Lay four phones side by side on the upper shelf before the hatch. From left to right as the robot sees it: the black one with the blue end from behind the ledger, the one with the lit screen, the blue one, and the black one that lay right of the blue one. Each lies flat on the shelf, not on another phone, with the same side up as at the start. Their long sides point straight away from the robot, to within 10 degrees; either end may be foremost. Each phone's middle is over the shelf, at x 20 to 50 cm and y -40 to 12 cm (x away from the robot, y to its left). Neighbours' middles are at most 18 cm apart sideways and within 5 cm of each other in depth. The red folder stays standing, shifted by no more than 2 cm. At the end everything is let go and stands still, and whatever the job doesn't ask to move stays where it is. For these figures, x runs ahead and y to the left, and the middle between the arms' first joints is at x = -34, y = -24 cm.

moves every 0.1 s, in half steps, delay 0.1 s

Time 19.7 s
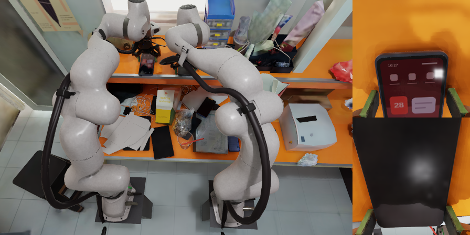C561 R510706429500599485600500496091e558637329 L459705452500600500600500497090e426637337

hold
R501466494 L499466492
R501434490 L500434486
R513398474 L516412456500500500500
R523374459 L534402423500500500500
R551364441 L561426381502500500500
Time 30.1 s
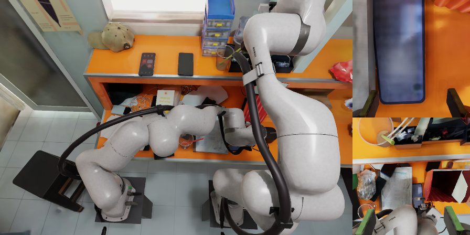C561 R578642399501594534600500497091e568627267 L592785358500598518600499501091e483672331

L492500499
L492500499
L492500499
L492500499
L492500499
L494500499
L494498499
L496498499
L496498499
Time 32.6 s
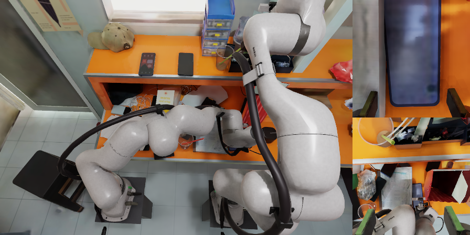C561 R578642399501594534600500497091e568627267 L587788357497598518600503501091e483671331

L518518496495500495500
L518518496495500495500
L518518496495500495500
L518518496495500495500
L518516498495500495500
L514512498
L512506502
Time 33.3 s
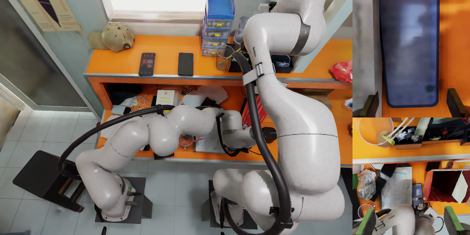C561 R578642399501594534600500497091e568627267 L588790356499599517600501500091e483672331

L510502503
L510498503
L510498503
L510498503
L508498501
L506498501
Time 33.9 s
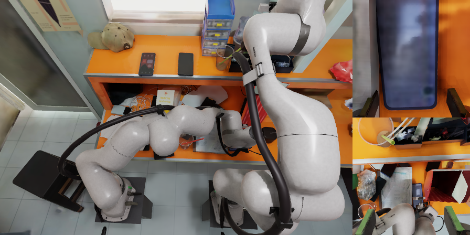C561 R578642399501594534600500497091e568627267 L589791356499599516600501501091e483673331

L506500499
L506498499
L506498501
L506498501
L506498501
L506498499
L506500499
L506500499
L504500499
L504500499500502500460
L504500499500502500460
L504500499500502500462
L504500499500502500472
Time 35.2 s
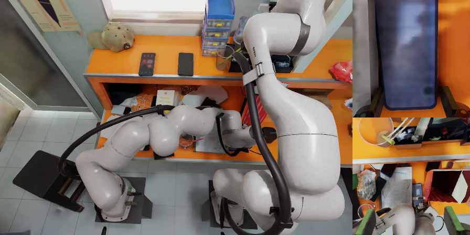C561 R578642399501594534600500497091e568627267 L589790357499599516600501501074e483673331

L504500499500502500479
L504500499500500498479
L504500499500500498479
L504500499
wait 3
L504498481
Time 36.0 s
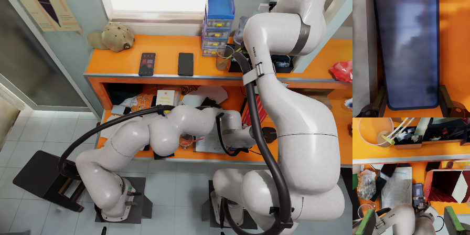C561 R578642399501594534600500497091e568627267 L590790357500599516600500500071e483673331

L505496461
L506482449
L503468443
L489430459
L475392477
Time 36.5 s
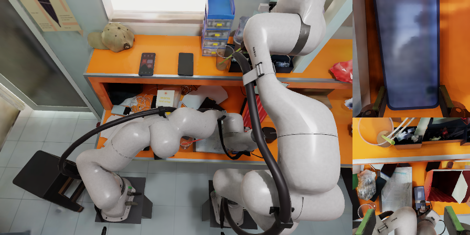C561 R578642399501594534600500497091e568627267 L592790350501599515600499498071e484672330

L440354502504496503490
L406332518505496505490
L390342520505498507490
L385364519503498510490
L402412505504500512490
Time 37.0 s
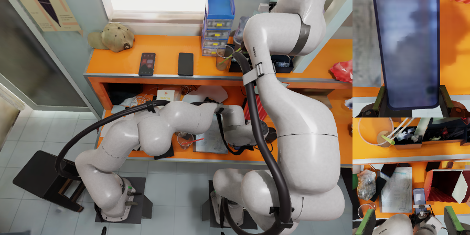C561 R578642399501594534600500497091e568627267 L589768352504599514600496501071e477660328

L425454494503500510490
L444482485503502510490
L458494483501500508490
L464492486501500508490
L469488492501500506490
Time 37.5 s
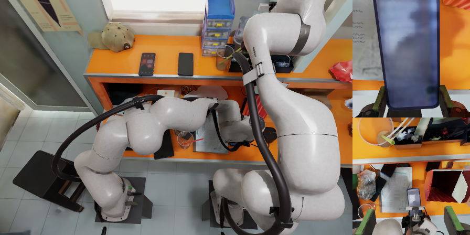C561 R578642399501594534600500497091e568627267 L582761353502599515600498500071e470652326

L471484494
L471484494
L471484494
L471484494
L473484495
L477486497
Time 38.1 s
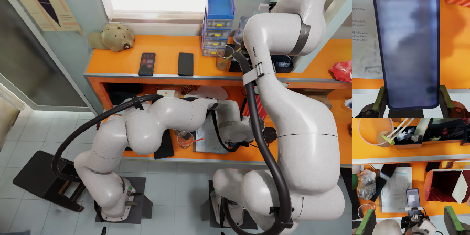C561 R578642399501594534600500497091e568627267 L581761352501599515600498500071e470651326

L486490498
L490496499
L494498499
L496500499
hold
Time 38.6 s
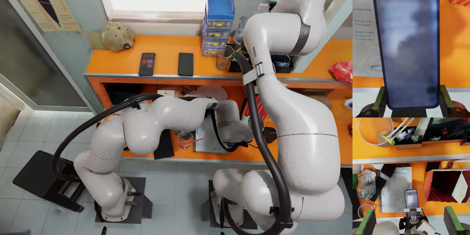C561 R578642399501594534600500497091e568627267 L579759352501599516600499500071e468649325

hold
hold
hold
hold
hold
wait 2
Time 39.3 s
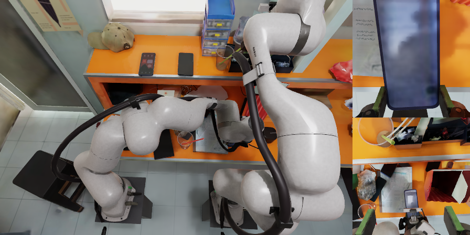C561 R578642399501594534600500497091e568627267 L578759352500599516600500500071e468649325

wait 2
L475474513
L453446524
L416410539502502500490
L390382551
L372368553504506501490
L362364552504506501490
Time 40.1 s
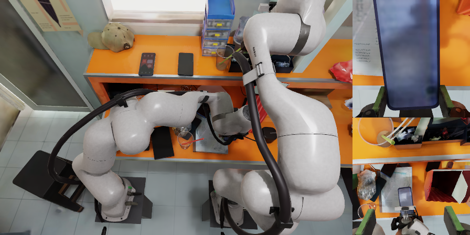C561 R578642399501594534600500497091e568627267 L569747358500599514600500501071e459642322

L359366548504506501490
L361370546504506501490
L361372544504506499490
L364374544504504499490
L362374544
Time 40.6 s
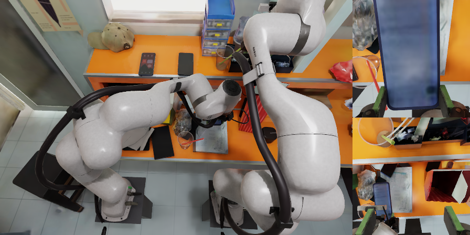C561 R578642399501594534600500497091e568627267 L546722368500599514600500498071e441629307

L363374546
R486532486494496499500 L363376550
R474562473488492500500 L366378554
R456606455480486499500 L368394573
R444636439475484497500 L373408591
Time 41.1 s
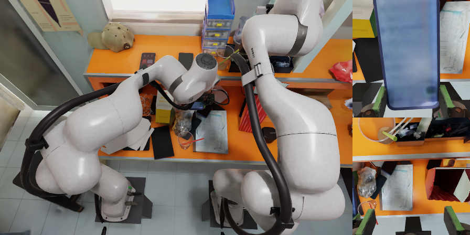C561 R576646398500595531600500498091e569627266 L520698377499599515600501498071e428625291

R439658431475482497500 L384436618502504498490
R440666427477482497500 L397458638
R449672436484484498500 L416482658498506498490
R457674447490486499500 L427498673
R467680460496488501500 L437510688
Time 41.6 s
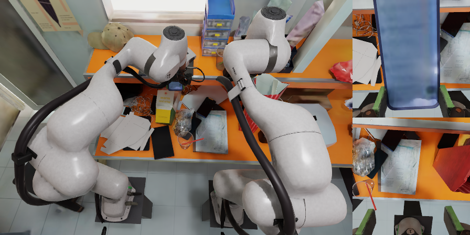C561 R565674389500599513600499507091e569629263 L497688397500599516600500497071e424625290

R472682469500490502500 L443516697
R477684479504492503500 L453536684502504500490
R482682484507496505500 L463552668
R486682488509496505500 L483568621504504499490
R489680491509498505500 L499576583506504501490
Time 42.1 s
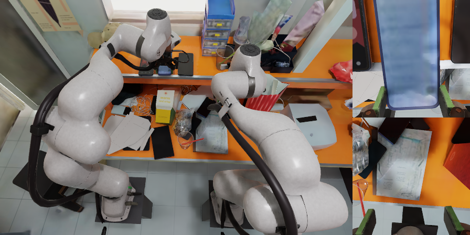C561 R561707386500600509599499511091e569629261 L484693423501599513600499496071e427626306

R487680494508498503500 L507564554506504501490
R488682498508498503500 L507550539508504501490
R488682500506500503500 L504528530508504501490
R488682500506500503500 L502514528508502503490
R489676511504502503500 L501508526508502503490
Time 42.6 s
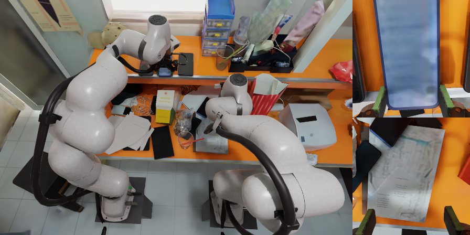C561 R559740386499599513599499513091e569627270 L484703428502599512600499496071e429627313

R491672523 L501508526508502503490
R493652553 L503508526508502501490
R496638577500506502500 L503506526508502501490
R499610605500508502500 L503506526508502501490
R504590627500508500500 L503506526508502501490
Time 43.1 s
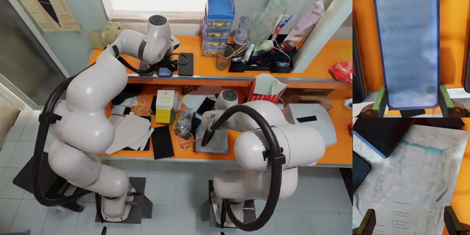C561 R557768392499599514599500512091e567626298 L484703428501599512600499495071e429627313

R497562619506516501493 L503506526508502501490
R491542604510524501493 L503506526508502501490
R484524577514530500487 L503506522506502501490
R479510555516532500493 L502506516
R475500542518532500487 L499506510
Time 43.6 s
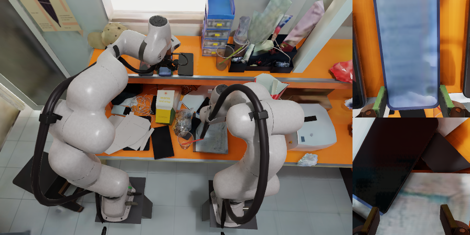C561 R555778410501598518600499501080e566632322 L484703430501599515600500494071e429628313

R474496536518532500494 L499504508
R476494533518534500489 L499502508
R476496533518534500495 L499502506
R480498533516538500500 L499502506
R482500531514542500500 L499502506
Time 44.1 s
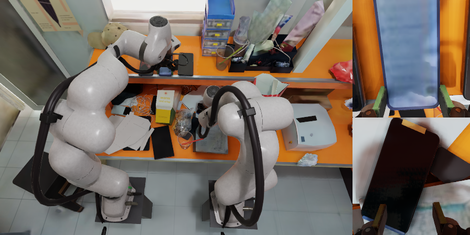C561 R549778416507596527598498480065e559634325 L484704430501599516600500494071e429628313

R485504528512546500518 L499502506
R489506524512550498518 L499502506
R496506519508546497524 L499502506
R500506514505540495514 L499500504
R505504509502528498507
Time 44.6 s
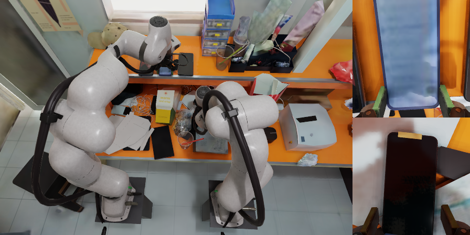C561 R544779421515594531589501454088e550636326 L484704431501599516600500494071e429628313

R511500505502516498500
R516500500500510498500
R518498498500506498500
R516498496
R511498494
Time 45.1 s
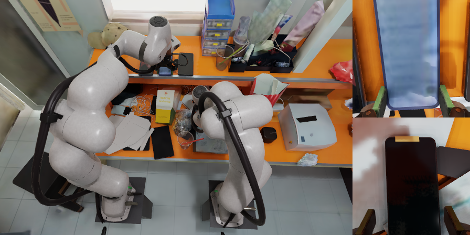C561 R544779422519593531585501447091e547638326 L484704431501599516600500494071e429628314

R511498494
R511498493
R511498494
R511498494
R511500493
R511500493
R511500493
R511498494
R511498494
R509498495
R507498493
R507498493
R507498495
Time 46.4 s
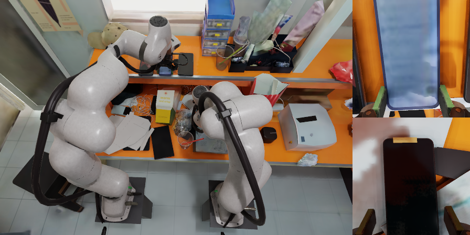C561 R545779422519593531584500446091e547638326 L484704431501599516600500494071e429628314

R505498495
R505498495
R505498495
R505498495
R505498495
R503498496
R503498496
R501496496
R501496496
R501496496
R501496496
R501496496
R499496496
R499496496
R499496496
R499496496
R498504496 L500500500498500500514
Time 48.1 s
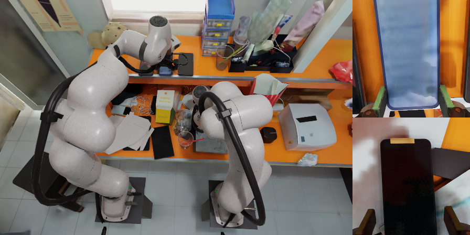C561 R546779422520593531584500446091e547638326 L484704431501599516600500494071e429628314

R498512496498498502500 L500500500498500500512
R498520496 L499470494500500500512
R496526499 L497442490498500500506
R494526501 L496444486
R492530503 L477442475
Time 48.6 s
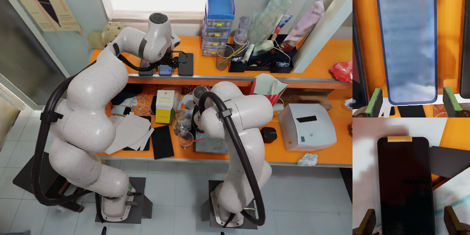C561 R546780421520593530584499446091e547638327 L484699431501599516600500495083e429628313

R493534505 L457448463
R493534507 L448454458
R491530509 L431468452500500498500
R491524511 L420486446
R489520511 L411502439
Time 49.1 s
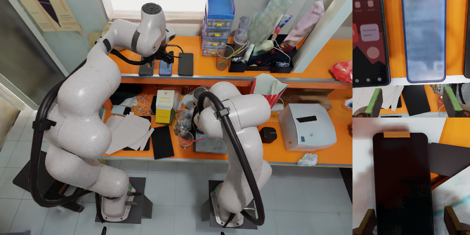C561 R546783420521593529584498446091e546639328 L477689428499599517600502495083e427626308

R489516511 L407510433
R489516511 L408510431
R489516511 L410510431499500496500
R489516511 L438512443
R489516511 L438512443
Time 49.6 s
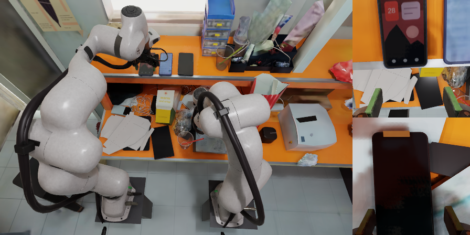C561 R546783420520593529584498446091e546639328 L460688421498599517600502495083e422625296

R491514511 L436512444501500494500
R495512509 L424512443501500494500
R497506508 L442512453503500494500
R497502508 L439512451503500494500
R497500506 L437512450503500494500
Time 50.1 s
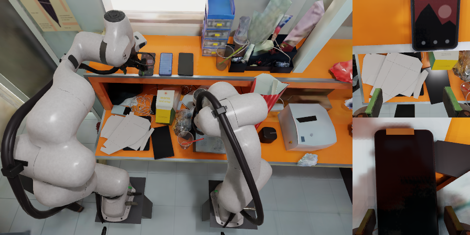C561 R545785421519594530585500447091e545640330 L447687414498599517600503496083e419625286

R497498506 L427512447503500494500
R499500504 L446514457503500494500
R499500504 L442512453503500494500
R499500504 L439512451
R499500504 L427512447
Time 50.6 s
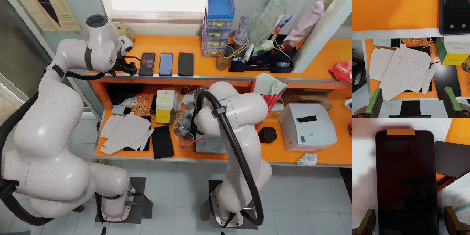C561 R545785421519593530585500447091e545640330 L434686408499598518600502496083e416626278

R499500504 L444514457
R499500504 L442512453
L437512450
L424512445
L414512441502500500500
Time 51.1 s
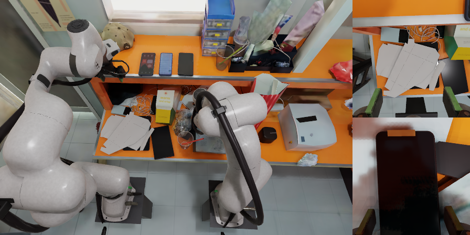C561 R545785421519593530584500446091e545641330 L422686402501598518600500496083e414628270

L411512439
L413512437
L441512449
L443512451
L439514451
